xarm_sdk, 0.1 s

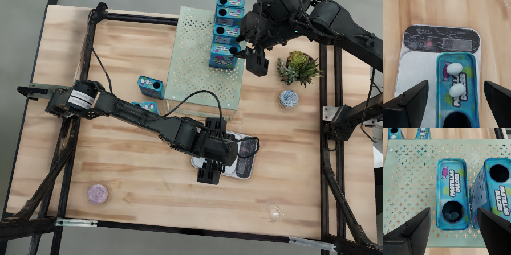R 155 -84 267, 4 63 -78, 100 -7 -1, 43. L -127 -69 124, -3 -49 -87, -100 7 -1, 53. Camera -238 21 1010, 21 1 -98, 8 -100 1
right.set_servo_cartesian([154.6, -84.2, 267.1, -179.3, -39.1, 85.4])
right.set_gripper_position(449)
left.set_servo_cartesian([-127.4, -68.9, 124.0, -179.4, -29.6, -94.4])
left.set_gripper_position(562)

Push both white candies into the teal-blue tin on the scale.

right.set_servo_cartesian([136.6, -90.5, 292.4, -179.4, -39.1, 85.5])
right.set_gripper_position(440)
left.set_servo_cartesian([-126.6, -59.8, 142.3, -179.4, -29.7, -94.1])
left.set_gripper_position(574)
